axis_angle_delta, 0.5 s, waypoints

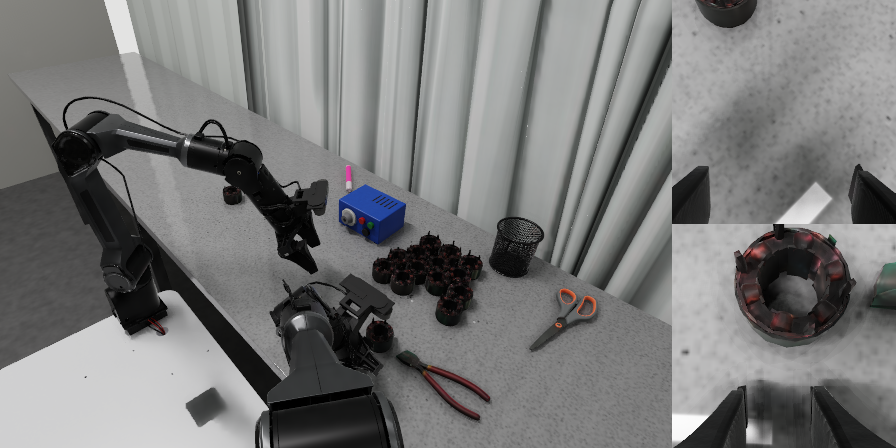R 207 -147 24, 48 5 -87, 7 -100 -2, 28. L 263 34 100, 34 -36 -87, -73 -68 0, 61. Camera -119 -447 626, 54 59 -60, 74 -68 1

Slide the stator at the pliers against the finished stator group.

right position: 0.2 -0.7 0.5; rotation: -0.71 -0.66 -0.25 1.5; gripper: 2.8
left position: 0.0 0.0 0.0; gripper: 6.2
